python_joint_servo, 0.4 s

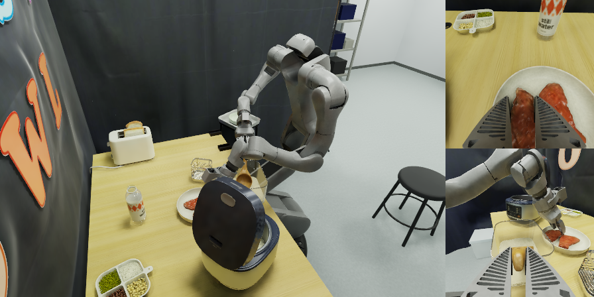R joints -129 -54 6 -140 20 -2 31, 233 0 149, 32 87 -38, 94 -35 0, 27. L joints 74 3 5 -124 -46 78 49, 526 182 38, 60 5 -80, 8 -100 -1, 50. Camera 722 1017 953, -28 -78 -56, -94 34 0
right.servo_j([-2.250, -0.944, 0.113, -2.437, 0.356, -0.036, 0.545])
right.gripper.move(0.027)
left.servo_j([1.291, 0.044, 0.079, -2.156, -0.799, 1.368, 0.861])
left.gripper.move(0.050)

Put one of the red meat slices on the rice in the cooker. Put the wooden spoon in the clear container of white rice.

right.gripper.move(0.000)
left.servo_j([1.269, 0.038, 0.099, -2.114, -0.781, 1.370, 0.879])
left.gripper.move(0.051)
